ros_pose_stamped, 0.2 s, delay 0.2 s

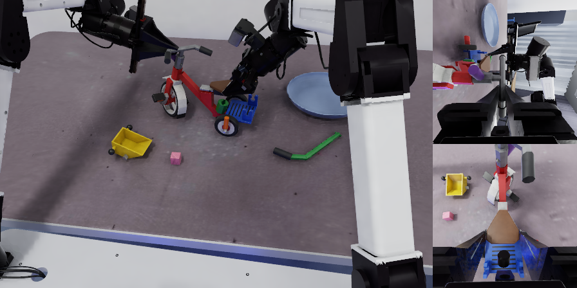R 444 -32 102, 5 68 -73, 99 -13 -5, 50. L 443 94 184, -5 -96 -27, 0 -27 96, 10. Camera -250 -122 550, 74 13 -66, 17 -99 -1
right_pose: {position: {x: 0.4440, y: -0.0316, z: 0.1022}, orientation: {x: -0.704, y: -0.608, z: -0.261, w: 0.258}}
right_gripper: {position: 0.0497}
left_pose: {position: {x: 0.4427, y: 0.0939, z: 0.1836}, orientation: {x: 0.797, y: -0.013, z: -0.019, w: 0.604}}
left_gripper: {position: 0.0096}

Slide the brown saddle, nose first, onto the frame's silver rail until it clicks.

right_pose: {position: {x: 0.4445, y: -0.0249, z: 0.1030}, orientation: {x: -0.700, y: -0.610, z: -0.265, w: 0.261}}
right_gripper: {position: 0.0362}
left_pose: {position: {x: 0.4428, y: 0.0942, z: 0.1836}, orientation: {x: 0.797, y: -0.012, z: -0.019, w: 0.604}}
left_gripper: {position: 0.0000}
